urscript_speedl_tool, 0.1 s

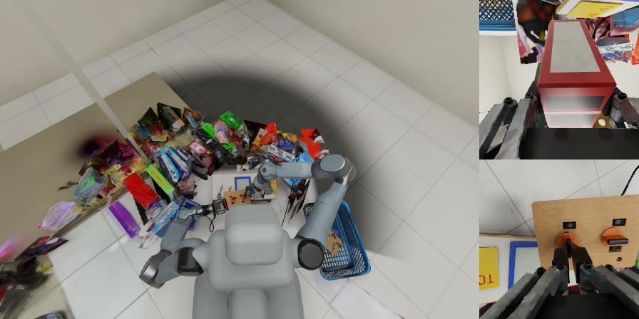R 26 1334 456, -44 89 -15, -85 -46 -26, 7. L -52 1381 432, 95 10 31, -31 1 95, 50. Camera 1647, 0 88 47, 100 1 0

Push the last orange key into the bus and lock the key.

speedl(in_tool([-0.003, -0.001, 0.011, 0.00, 0.00, 0.00]), a=5) # right
rq_move(255) # right
speedl(in_tool([0.008, -0.002, -0.002, 0.00, 0.00, 0.00]), a=5) # left
rq_move(233) # left
